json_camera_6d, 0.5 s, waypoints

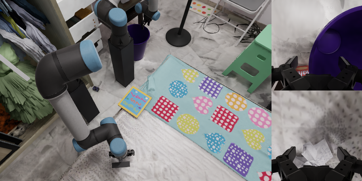R -80 389 1043, 0 47 88, -100 7 -4, 85. L 98 -635 1733, -9 55 83, -65 60 -46, 85. Camera 1578, -1 -46 -89
{"right": {"position": [-0.080, 0.389, 1.043], "rotation": [0.083, 0.881, -0.465, -0.997, 0.074, -0.038], "gripper": 0.085}, "left": {"position": [0.098, -0.635, 1.733], "rotation": [0.753, 0.584, -0.305, -0.652, 0.599, -0.464], "gripper": 0.085}}

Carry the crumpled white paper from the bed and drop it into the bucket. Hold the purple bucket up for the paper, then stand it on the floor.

{"right": {"position": [-0.079, 0.397, 1.060], "rotation": [0.086, 0.883, -0.462, -0.996, 0.076, -0.040], "gripper": 0.085}, "left": {"position": [0.080, -0.626, 1.789], "rotation": [0.751, 0.586, -0.305, -0.654, 0.597, -0.464], "gripper": 0.085}}
